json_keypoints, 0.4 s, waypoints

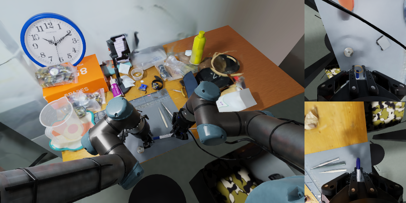R 406 -68 34, -7 29 -96, -97 -24 -1, 14. L 381 35 29, 7 -30 -95, 97 24 0, 29. Camera 85 -1 769, 56 4 -83, 4 -100 -2
{"right": {"points": [413.9, -102.6, 148.4, 422.4, -63.9, 33.9, 389.5, -72.1, 33.7]}, "left": {"points": [372.2, 70.9, 143.4, 404.6, 40.9, 29.2, 357.3, 29.4, 29.2]}}

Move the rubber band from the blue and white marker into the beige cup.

{"right": {"points": [413.8, -101.8, 137.0, 429.6, -61.7, 22.3, 381.2, -73.7, 22.3]}, "left": {"points": [371.1, 73.3, 144.4, 394.6, 40.9, 30.3, 365.9, 33.9, 30.2]}}
